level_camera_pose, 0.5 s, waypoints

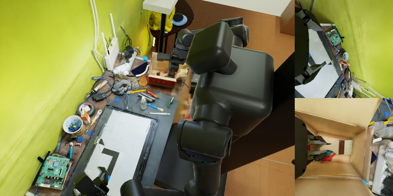R 147 953 776, -23 97 2, 5 -1 100, 23. L -249 780 95, -60 58 54, 69 4 72, 107. Camera 1009, 0 85 52, 100 0 0
R537738444477597502505499600023 L438695274440558554569504572107

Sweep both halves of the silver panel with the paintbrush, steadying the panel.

R537720444489599500506501600000 L437687298433529568573508568091
